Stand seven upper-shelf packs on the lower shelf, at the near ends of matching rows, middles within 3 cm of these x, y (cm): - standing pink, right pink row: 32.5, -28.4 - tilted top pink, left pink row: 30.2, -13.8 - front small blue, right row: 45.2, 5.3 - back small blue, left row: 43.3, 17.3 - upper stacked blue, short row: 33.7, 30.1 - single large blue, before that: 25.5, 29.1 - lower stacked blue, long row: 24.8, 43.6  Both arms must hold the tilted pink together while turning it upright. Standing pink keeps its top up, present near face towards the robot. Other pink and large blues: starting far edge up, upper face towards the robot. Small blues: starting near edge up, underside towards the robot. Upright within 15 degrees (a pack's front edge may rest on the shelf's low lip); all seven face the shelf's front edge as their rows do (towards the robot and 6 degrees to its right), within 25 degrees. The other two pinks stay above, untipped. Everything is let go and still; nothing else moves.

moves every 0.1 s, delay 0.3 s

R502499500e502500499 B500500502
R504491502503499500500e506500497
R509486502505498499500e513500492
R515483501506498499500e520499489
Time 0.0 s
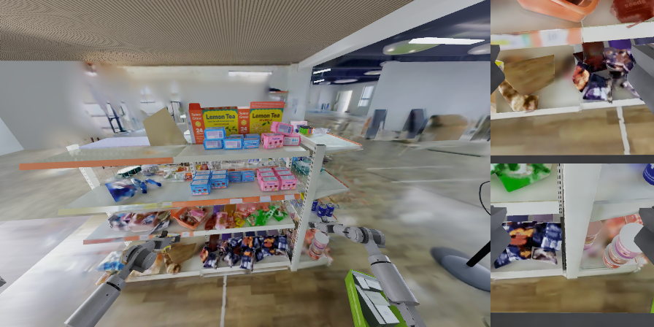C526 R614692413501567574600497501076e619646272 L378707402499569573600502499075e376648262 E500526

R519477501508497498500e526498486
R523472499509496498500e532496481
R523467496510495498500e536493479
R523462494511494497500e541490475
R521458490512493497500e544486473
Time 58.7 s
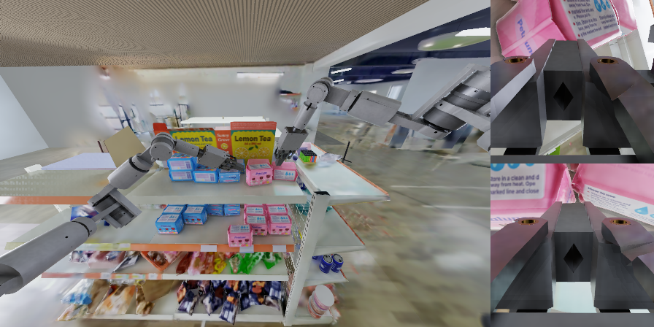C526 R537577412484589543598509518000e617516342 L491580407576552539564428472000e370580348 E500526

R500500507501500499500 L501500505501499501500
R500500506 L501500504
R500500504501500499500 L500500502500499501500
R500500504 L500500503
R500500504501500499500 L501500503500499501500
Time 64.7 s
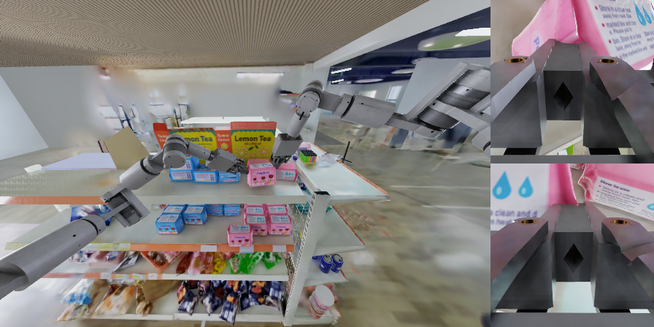C526 R533581407488586549598504517000e614515342 L499583402568557545571434476000e380579350 E500526

R500499486499500502500 L503499488500501500500
R500500486 L503500488
R501500485500501501500 L503500488500502501500
R500499485 L502500488
R500499486500500502500 L502499488
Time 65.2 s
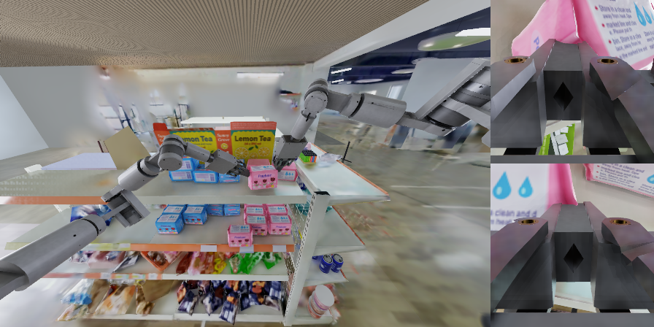C526 R534581400487586549599505516000e618513341 L500583396569558544571435474000e381578350 E500526

R500499486 L503499488500501500500
R500499486 L503499488500502501500
R500499485500501501500 L503499487
R500500486 L503499488
R500500486500500502500 L503500488501502500500
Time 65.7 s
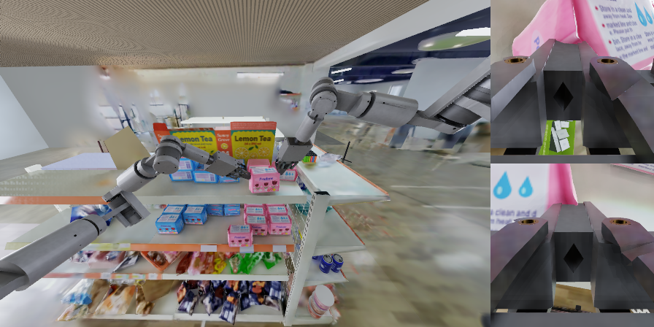C526 R535581392487586549599507513000e621512339 L501583390569559542572436472000e381578350 E500526

R500499486 L503500487
R500499486500500502500 L503499488500501501500
R500499486 L502499488
R500499486500501501500 L502499488500501500500
R500499485 L503500487500502500500
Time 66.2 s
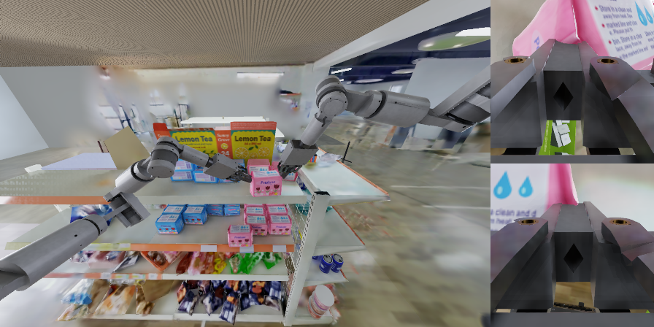C526 R537581385486586550599509512000e623510338 L502583383569560541572437470000e382578350 E500526

R500499485500500502500 L503500488
R499499485500500502500 L503500488500501501500
R499499486 L503499488
R500499486500501502500 L503499487500502500500
R500499486 L503499488e507504499
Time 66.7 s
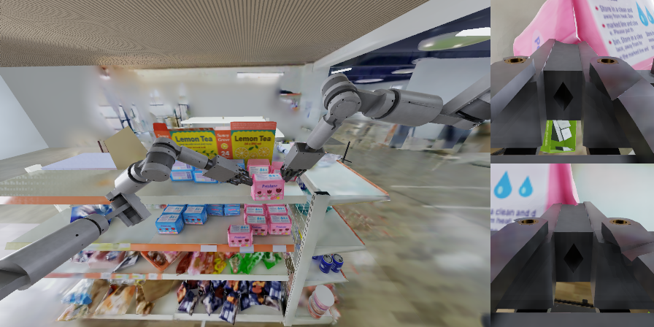C526 R538581377485585550599511510000e625509337 L503583377569560539572438469000e384578351 E500526

R500501487 L503502489500501501500e510505499
R500504488500501501500 L504506488
R500505488 L504506488500501501500
R500505487 L504506489
R500505487500501501500 L504505489500501501500
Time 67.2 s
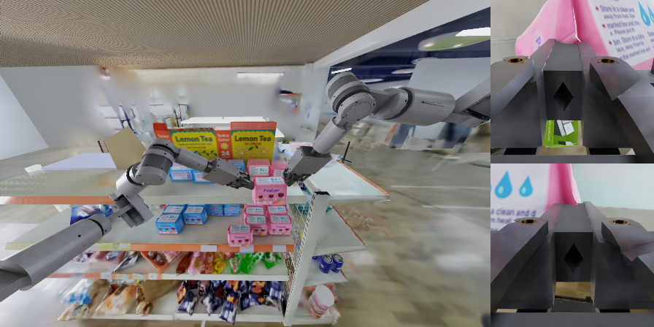C526 R539582370485585550599512509000e626507335 L504584370569562538572439467000e388578350 E500526

R500506488 L504505489500501502500
R500506488 L504506490
R500505488500500501500e499491495 L504505490500500501500e511506498
R500508492500501500500e497492495 L504508493e511508497
R500511497 L504512496499499502500
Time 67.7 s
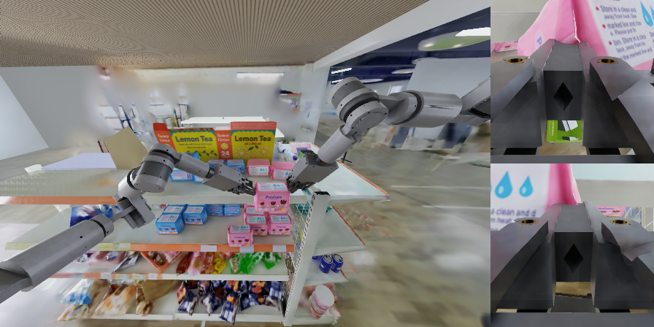C526 R540586363486585551599513506000e625506335 L506588364568564537574442466000e391580350 E500526

R500512498500500499500 L504513498
R500513498 L504513498500499501500
R500513498500501499500 L504513498500499502500
R500513498e491497500 L504513498
R500513498500500499500e492496499 L504512498500499501500e509512495
